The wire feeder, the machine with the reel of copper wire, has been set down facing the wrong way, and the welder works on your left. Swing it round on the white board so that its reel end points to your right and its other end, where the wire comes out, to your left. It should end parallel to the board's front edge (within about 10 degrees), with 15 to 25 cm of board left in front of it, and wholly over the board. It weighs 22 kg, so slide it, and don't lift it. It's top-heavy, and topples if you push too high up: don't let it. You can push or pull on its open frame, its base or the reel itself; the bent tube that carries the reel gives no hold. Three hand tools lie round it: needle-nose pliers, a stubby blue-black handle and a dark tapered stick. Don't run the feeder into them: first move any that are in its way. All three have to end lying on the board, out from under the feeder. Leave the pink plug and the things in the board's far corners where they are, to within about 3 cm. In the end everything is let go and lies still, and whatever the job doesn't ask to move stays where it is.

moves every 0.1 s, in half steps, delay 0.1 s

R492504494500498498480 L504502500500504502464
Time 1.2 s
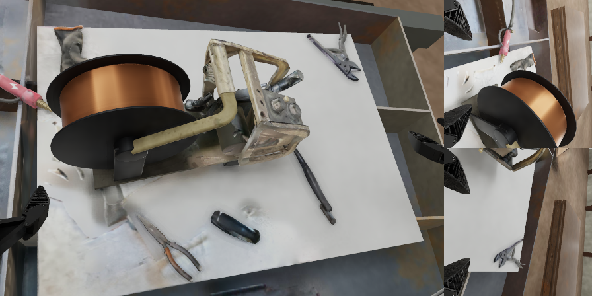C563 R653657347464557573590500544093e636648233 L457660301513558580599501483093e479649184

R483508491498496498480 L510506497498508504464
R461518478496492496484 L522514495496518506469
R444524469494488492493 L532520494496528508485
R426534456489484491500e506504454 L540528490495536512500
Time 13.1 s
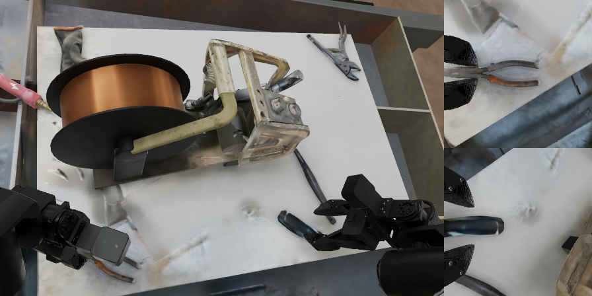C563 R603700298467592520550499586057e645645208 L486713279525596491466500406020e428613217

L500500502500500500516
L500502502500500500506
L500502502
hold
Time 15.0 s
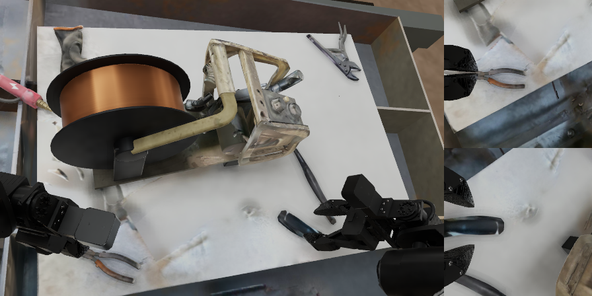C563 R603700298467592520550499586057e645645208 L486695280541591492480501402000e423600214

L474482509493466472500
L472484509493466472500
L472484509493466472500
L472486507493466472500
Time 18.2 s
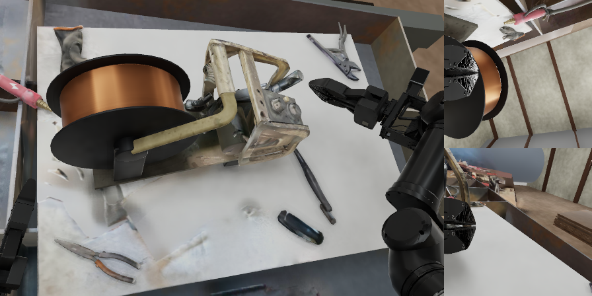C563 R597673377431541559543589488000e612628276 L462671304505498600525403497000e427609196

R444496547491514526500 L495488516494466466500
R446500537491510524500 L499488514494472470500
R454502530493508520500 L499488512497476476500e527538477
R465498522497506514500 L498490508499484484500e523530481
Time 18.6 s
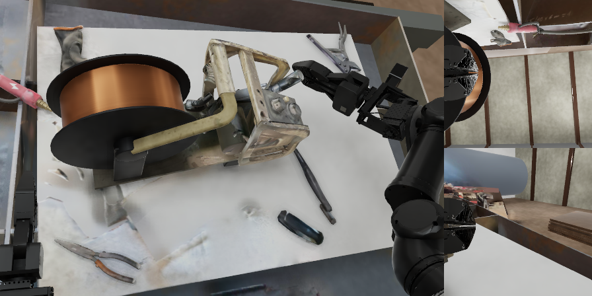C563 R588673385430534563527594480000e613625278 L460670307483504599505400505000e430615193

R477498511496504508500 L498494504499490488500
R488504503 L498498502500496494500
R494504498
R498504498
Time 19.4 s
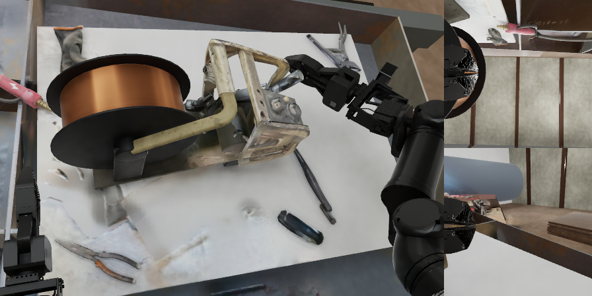C563 R584673387430532564524595478000e613625278 L460669307480505598499400505000e433618191

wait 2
R486500495500496500500
R471500489500492500500
R463502486500490500500
R463502486500490500500
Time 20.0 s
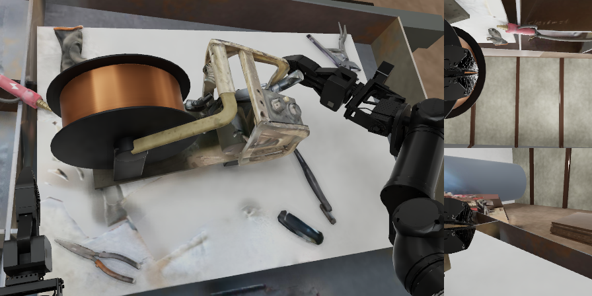C563 R581673386428532561525595480000e613625278 L460669307480505598499400505000e433618191

R471502485500492502500
R481502487e501516486
R487510485e501520484
R495524480496498496500
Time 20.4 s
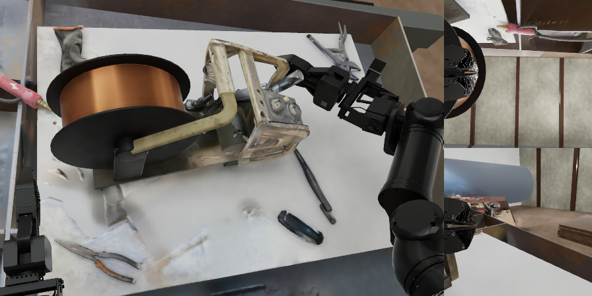C563 R577673384425531559524595481000e613626277 L460669307480505598499400505000e433618191

R491522478494496498500
R481518475494496500500
R480522469494494502500e509518483
R478526461492490502500
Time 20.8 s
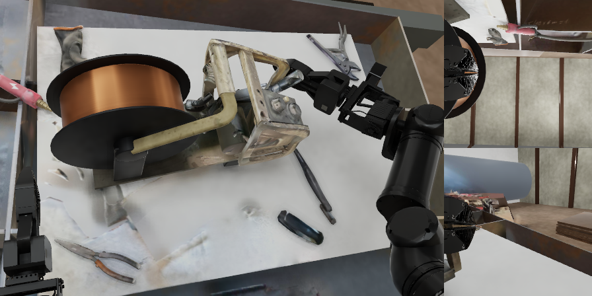C563 R578674383426531560525595481000e613628275 L460669307480505598499400505000e433618191

R476526455492486500500
R473520451492484500500
R473520443492482502500
R471518437492480502500e525512487
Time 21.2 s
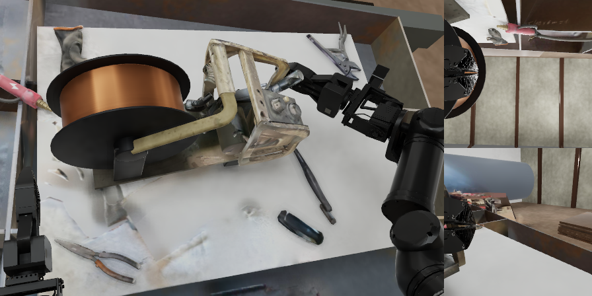C563 R580674380425532557526595481000e616629274 L460669307480505598499400505000e433618191

R466520434492478502500e527512485
R462526430490478503500
R500500500500500500500
R500500500500500500500
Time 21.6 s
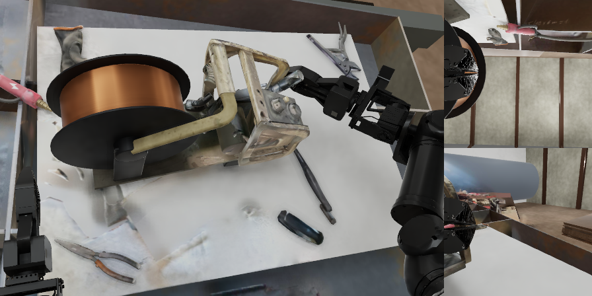C563 R582673378423532555527595483000e620629274 L460669307480505598499400505000e433618191

R486506503
R490504505
R494500500e500496504
hold
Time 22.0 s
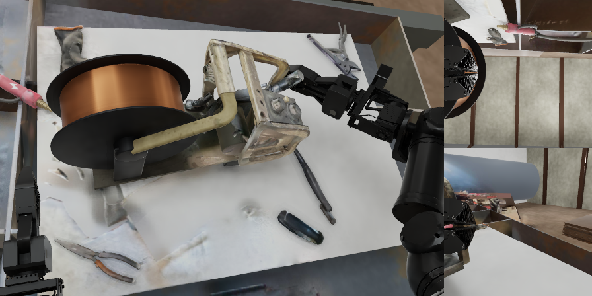C563 R581674379423532555527595483000e622627275 L460669307480505598499400505000e433618191

hold
R498502498
R498502498
R524502493498496500500
R548502489498492502500
R549502471498484500500
R531502448498478498500
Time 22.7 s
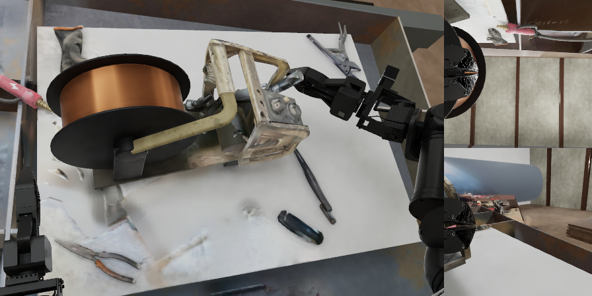C563 R587673376419530550526595484000e628622277 L460669307480505598499400505000e433618191

R519504437498476496500e534476502
R515504439498478496500
R508508460498486496500
R493510472500486496500
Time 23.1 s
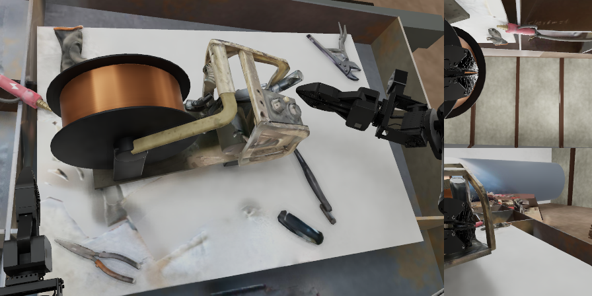C563 R590673366413532538529595487000e635617278 L460669307480505598499400505000e433618191

R482508469500484500500
R487508475500488498500
R487510489500494498500
R484508499
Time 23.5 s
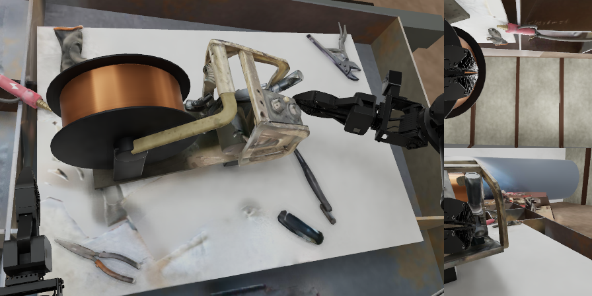C563 R587674361410532531530595490000e634616279 L460669307480505598499400505000e433618191

R480506501500496498500
R480504501
R482502501
R486504499
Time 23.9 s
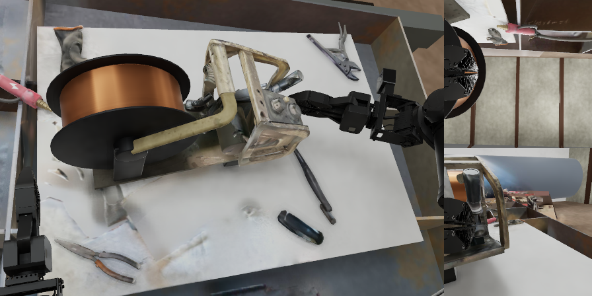C563 R584675361410533529531594490000e633615280 L460669307480505598499400505000e433618191

R490500497e506504496
R492498492e509512487
R501510486
R500504494
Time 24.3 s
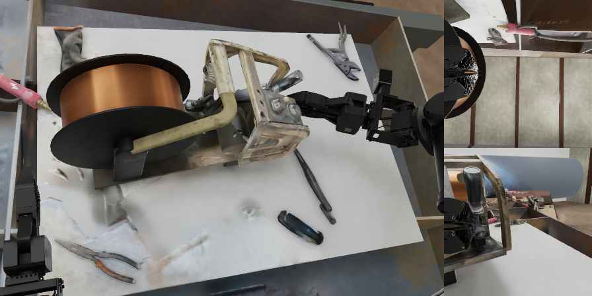C563 R583675361410532530531595490000e634617278 L460669307480505598499400505000e433618191

R498502494e498496502
R498502494
R498504496e496494504
R498504496e494494506
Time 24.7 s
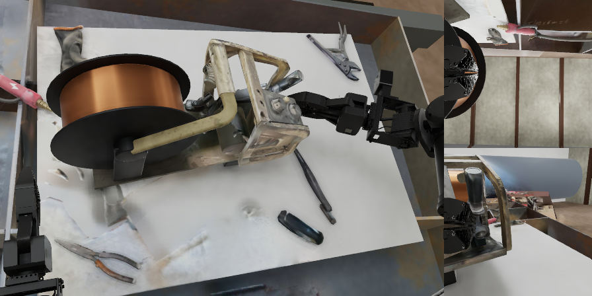C563 R583675361410532530530595491000e634619277 L460669307480505598499400504000e433618191

R498504496
R496500496
R494500496
R494500496
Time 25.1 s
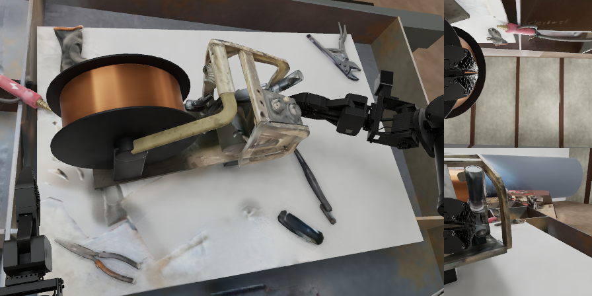C563 R583675360410533530531595490000e634618277 L460669307480505598499400504000e433618191

R494500496e496494506
R494500496e496494506
R498502496e494494506
R498504496e494494506
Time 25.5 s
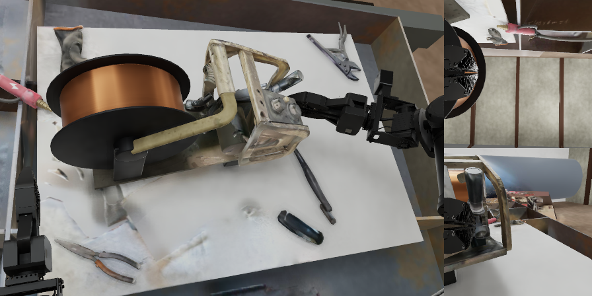C563 R583675360410533530531595490000e634619277 L460669307480505598499400504000e433618191

R494500496
R494500498
R494500496e496494506
R492506492498498502500
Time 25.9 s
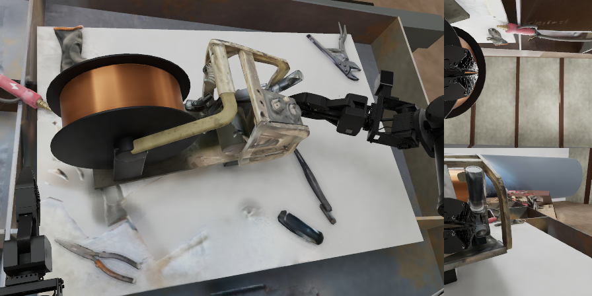C563 R583675361410532530531595490000e634618277 L460669307480505598499400504000e433618191

R491514484496496502500e496496504
R489518477492496500500
R484522471490494499500
R484524463490494501500
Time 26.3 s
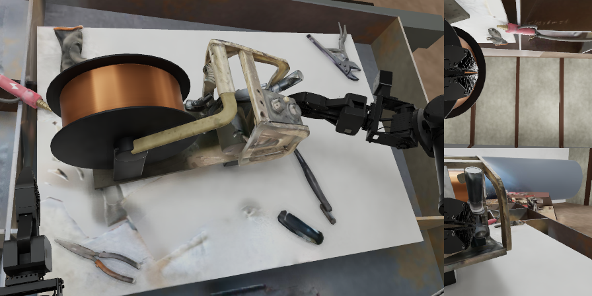C563 R583675361410531530530595491000e634618278 L460669307480505598499400504000e433618191

R482526455490492501500
R483526447490488501500
R485526441488486501500
R485526437486484501500
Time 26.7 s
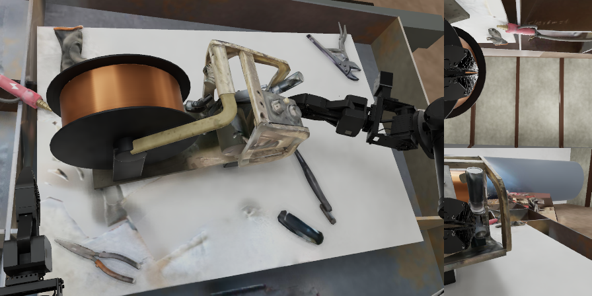C563 R583675358409531528530595492000e635619276 L460669307480505598499400504000e433618191

R487524439488484501500
R487524439488484499500
R487524439488484499500
R487524439488484499500
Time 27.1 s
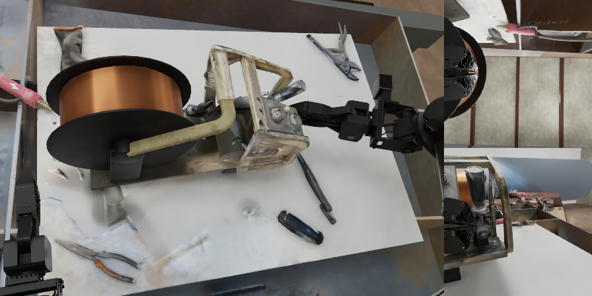C563 R583675353407531522530595494000e637619276 L460669307480505598499400504000e433618191

R487524441490484499500e514504491
R487522441490486499500e516502491
R489524441490486497500
R489522442490484499500
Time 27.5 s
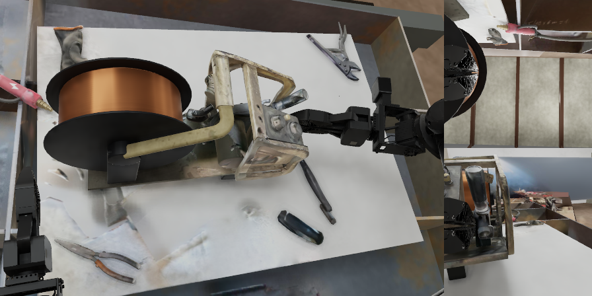C563 R583675348406531516531595496000e639619275 L460669307480505598499400504000e433618191

R489522441490484499500
R500500500500500500500
R500500500500500500500
R498500508
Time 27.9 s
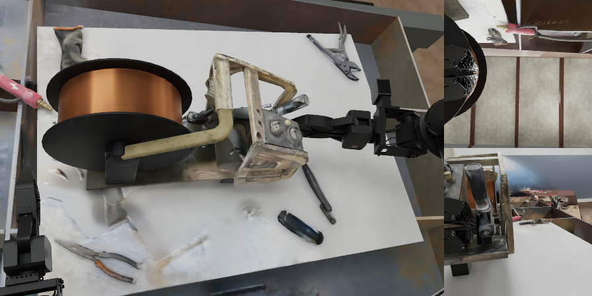C563 R583676346406531514531595496000e640619274 L460669307480505598499400504000e433618191

R496500506
R496500504e494494506
hold
hold
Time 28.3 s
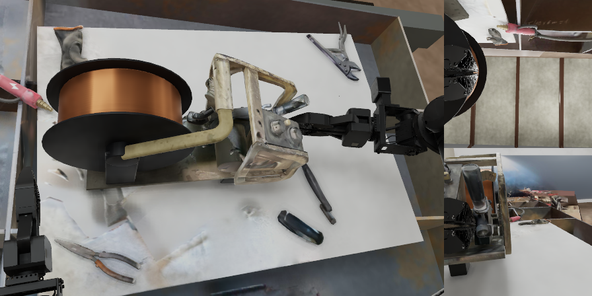C563 R584676347406532514532595496000e639618276 L460669307480505598499400504000e433618191

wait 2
R496502492498500500500
R493508484496498500500
R493510482496498500500
R493512480494498498500
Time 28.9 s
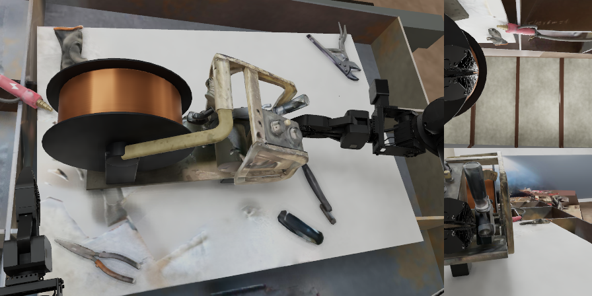C563 R583677346406532513532595496000e640619275 L460669307480505598499400504000e433618191

R493514472494498500500
R492516464492496500500
R492516460492496500500e515510483
R492514456490496501500e519510481
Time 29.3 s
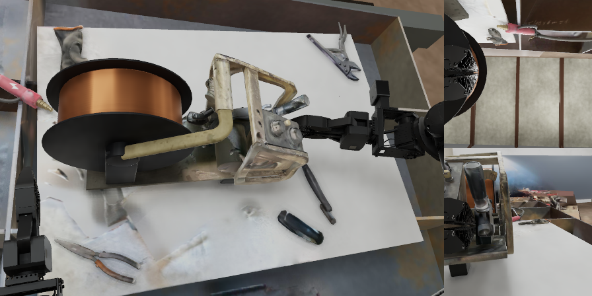C563 R583676346406532515531595496000e641621272 L460669307480505598499400504000e433618191

R491516450490494501500
R491516446492494500500
R491516444490494501500
R489516441490494501500
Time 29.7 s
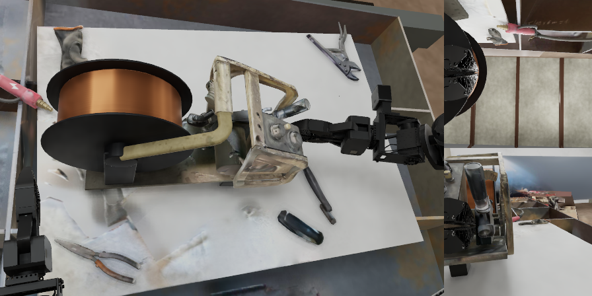C563 R583676344407532516531595496000e644622269 L460669307480505598499400504000e433618191

R500500500500500500500
R500500500
R502506494
hold
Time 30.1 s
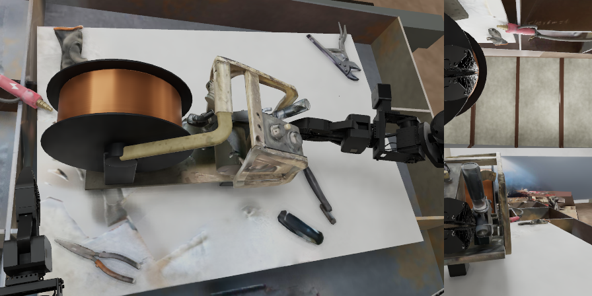C563 R583676345406531516531595496000e644621270 L460669307480505598499400504000e433618191

hold
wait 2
R504502494
R505502488498500500500
R501504484
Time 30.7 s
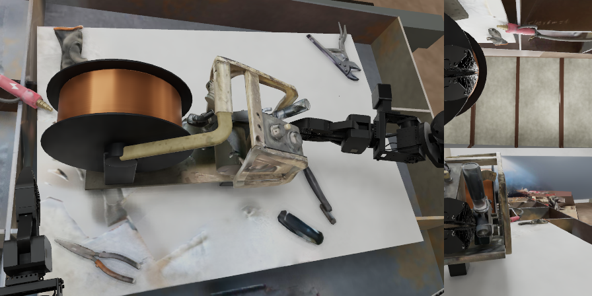C563 R583677343406532516531595495000e644621270 L460669307480505598499400504000e433618191

R495504484496498502500
R491506480494498502500e508498496
R489510475494496500500
R490514468494494500500
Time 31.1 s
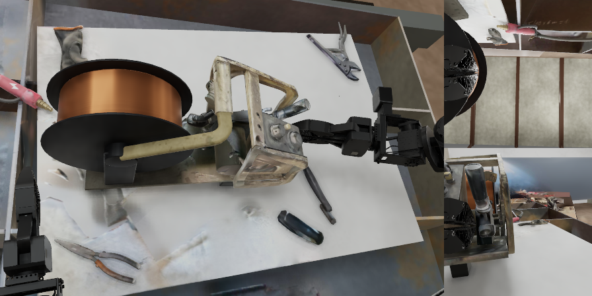C563 R583676343406531517530595495000e646622268 L460669307480505598499400504000e433618191

R488514465494492500500
R488514461492492500500
R488514459492494500500
R490514454492494500500
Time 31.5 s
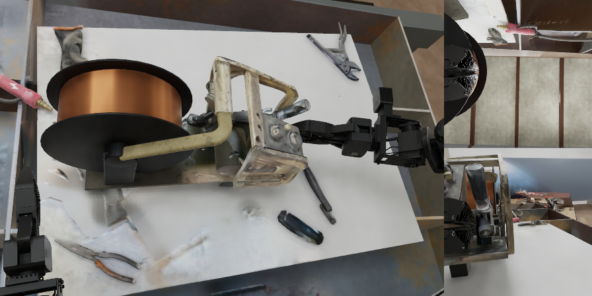C563 R583676343406530518530595495000e647622267 L460669307480505598499400504000e433618191

R489514452492492500500e517500485
R488514453492492500500e517496489
R488518453492490498500
R487516451492490498500
